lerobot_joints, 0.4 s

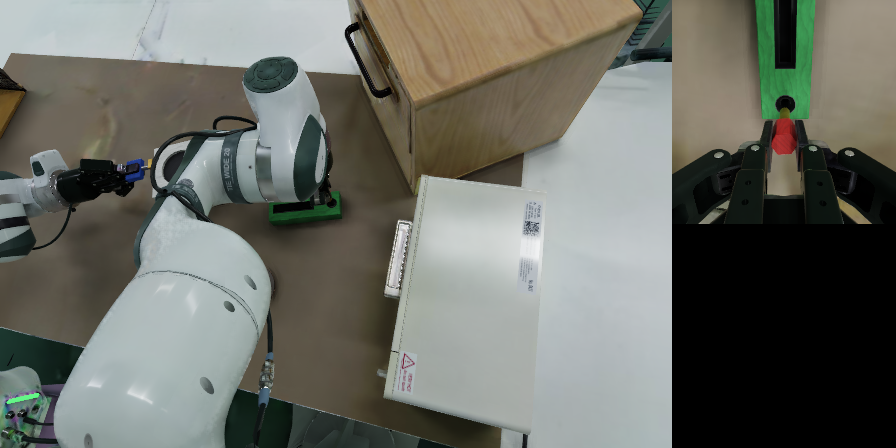R joints -20 12 24 -114 -5 124 -96, 585 -341 107, -1 1 -100, 97 25 0, 20. L joints -20 16 6 -134 -120 103 61, 557 78 145, 37 -93 0, 3 2 100, 15. Camera 296 -560 810, 29 24 -93, 21 -96 -18
{"right_j1.pos": -19.6, "right_j2.pos": 11.8, "right_j3.pos": 23.6, "right_j4.pos": -114.1, "right_j5.pos": -5.3, "right_j6.pos": 124.0, "right_j7.pos": -96.1, "right_grip.pos": 23, "left_j1.pos": -19.8, "left_j2.pos": 16.3, "left_j3.pos": 5.9, "left_j4.pos": -134.4, "left_j5.pos": -119.9, "left_j6.pos": 103.2, "left_j7.pos": 61.5, "left_grip.pos": 18}

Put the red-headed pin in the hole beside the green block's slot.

{"right_j1.pos": -19.3, "right_j2.pos": 13.6, "right_j3.pos": 23.3, "right_j4.pos": -115.3, "right_j5.pos": -6.4, "right_j6.pos": 126.8, "right_j7.pos": -95.4, "right_grip.pos": 0, "left_j1.pos": -19.8, "left_j2.pos": 16.3, "left_j3.pos": 5.9, "left_j4.pos": -134.4, "left_j5.pos": -119.9, "left_j6.pos": 103.2, "left_j7.pos": 61.5, "left_grip.pos": 0}
